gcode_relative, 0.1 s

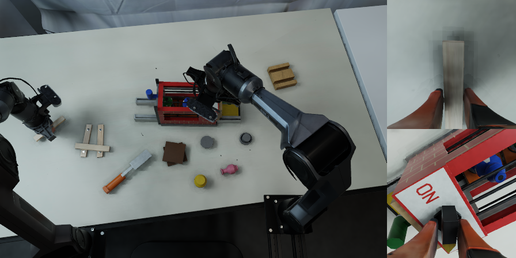R 355 -118 143, 22 -1 -98, 63 76 14, 14. L 361 394 27, -2 -2 -100, -81 -58 3, 16. Camera 6 -2 869, 32 -7 -94, -14 -99 2

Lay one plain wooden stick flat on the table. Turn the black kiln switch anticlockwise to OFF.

T1 G91 G1 X-0.5 Y-0.3 Z0.1 A-1.4 B-2.4 C2.3 S11.1
T2 G91 G1 X0.0 Y0.0 Z0.0 A0.0 B0.0 C0.0 S0.4
